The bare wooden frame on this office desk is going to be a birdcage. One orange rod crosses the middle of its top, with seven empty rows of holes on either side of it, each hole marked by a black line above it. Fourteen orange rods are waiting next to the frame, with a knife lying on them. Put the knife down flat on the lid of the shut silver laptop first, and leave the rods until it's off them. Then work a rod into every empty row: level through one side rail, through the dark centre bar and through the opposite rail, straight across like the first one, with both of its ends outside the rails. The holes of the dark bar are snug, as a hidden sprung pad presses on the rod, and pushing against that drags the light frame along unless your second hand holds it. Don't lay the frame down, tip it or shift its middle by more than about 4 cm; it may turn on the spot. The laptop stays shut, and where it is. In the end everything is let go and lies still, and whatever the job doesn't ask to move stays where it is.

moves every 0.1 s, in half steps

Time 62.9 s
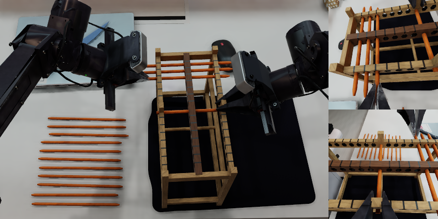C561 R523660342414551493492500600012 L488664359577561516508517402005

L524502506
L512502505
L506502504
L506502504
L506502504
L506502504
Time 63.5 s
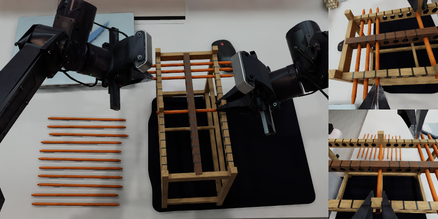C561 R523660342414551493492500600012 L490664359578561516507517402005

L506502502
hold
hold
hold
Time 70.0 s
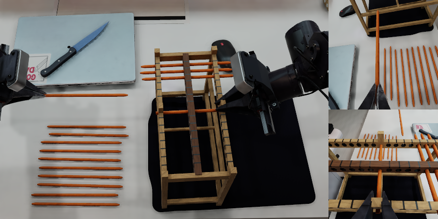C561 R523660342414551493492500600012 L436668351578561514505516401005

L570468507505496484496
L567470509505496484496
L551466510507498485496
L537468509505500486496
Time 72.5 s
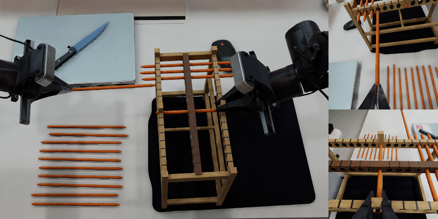C561 R523660342414551493492500600012 L449665352581556517508517402005

L506500498
L506498500
L508500501
L508500501
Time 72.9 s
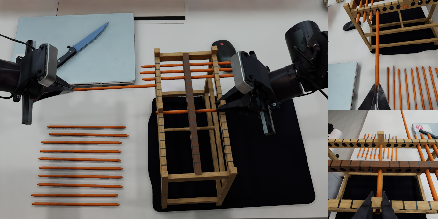C561 R523660342414551493492500600012 L450665352581556517508517402005

L504500500
hold
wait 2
L514498501
L528498502
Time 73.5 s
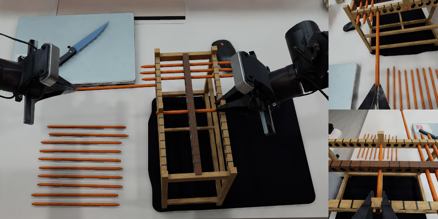C561 R523660342414551493492500600012 L452664352581556517508517402005

L544498503502502504496
L550498506
L548498506
L544500505
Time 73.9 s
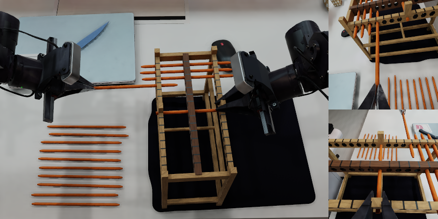C561 R523660342414551493492500600012 L461664353581556516507518402005

L540502505
L540502505
L542502505
L546502506
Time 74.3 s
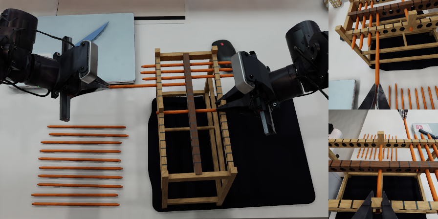C561 R523660342414551493492500600012 L469664353581557516507518402005

L554502504
L558502504
L560502507
L560504507
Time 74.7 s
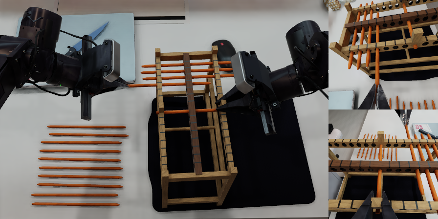C561 R523660342414551493492500600012 L479663354580557517508518402005

L562504507
L562504507
L554502506
L542502505
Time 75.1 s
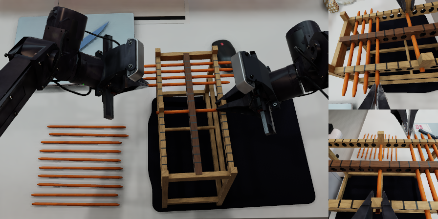C561 R523660342414551493492500600012 L488664355580558517508517402005

L524502504
L514502503
L508502505
L508502505
L508502503
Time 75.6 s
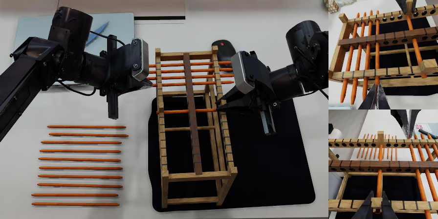C561 R523660342414551493492500600012 L489664355580558516508517402005

L508500503
L506500502
hold
hold
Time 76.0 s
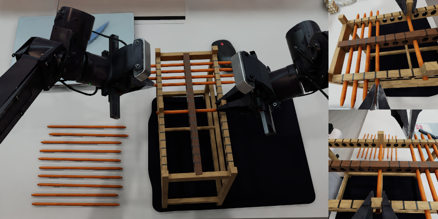C561 R523660342414551493492500600012 L490664355580558516507518402005

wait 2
L500500502500500500514
L500500502500500500507
hold
L494500502
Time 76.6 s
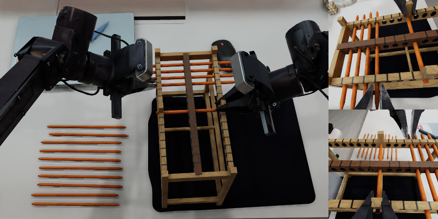C561 R523660342414551493492500600012 L491664355580558516507518402012

L494502502
L496502502
hold
L482500499
L468500498
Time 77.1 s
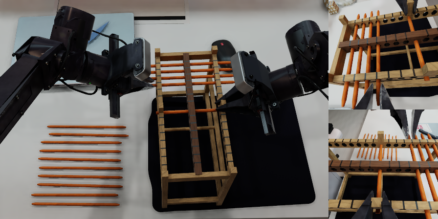C561 R523660342414551493492500600012 L489664355580558516507518402012

L436510493496500502500
L415516489
L392536490492504499507
L383552489488506499507
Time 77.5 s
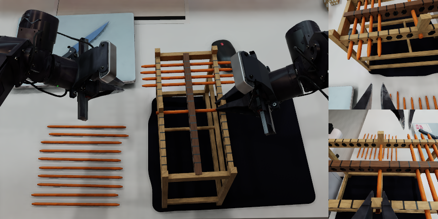C561 R523660342414551493492500600012 L472669355580558515508515401016

L381568489482508497505
L383574489480510498500
L389576487480510496500
L391576485482510497500
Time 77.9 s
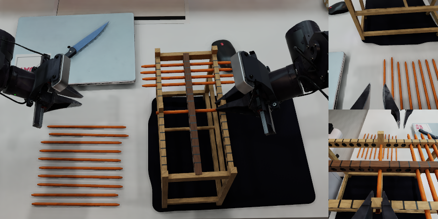C561 R523660342414551493492500600012 L448683355580559506505503400019

L397578486488508497500
L403578486492506497500
L423572488496504498500
L441568489
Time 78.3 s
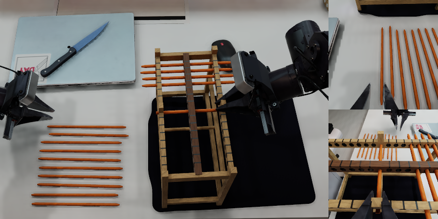C561 R523660342414551493492500600012 L430698355582557504505500400019

L467548491
L487534491
L497514492
L499506492
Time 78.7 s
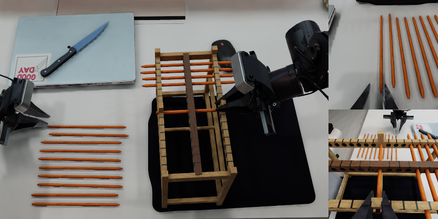C561 R523660342414551493492500600012 L427704355582557503503500400019

L501502492
L503502492
L503502492
L501502492
L501502492
L500502494
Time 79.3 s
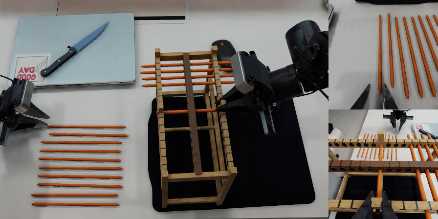C561 R523660342414551493492500600012 L427704354582558502503500400019

L502502496
hold
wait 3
L506508500498500500495
L512514501500502500495
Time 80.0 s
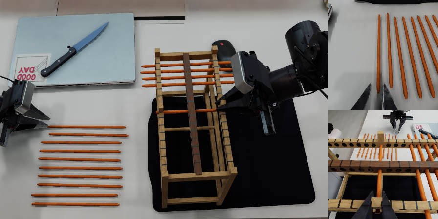C561 R523660342414551493492500600012 L427704354582557501503499400016

L516526501
L518532503
L512528505
L506522504
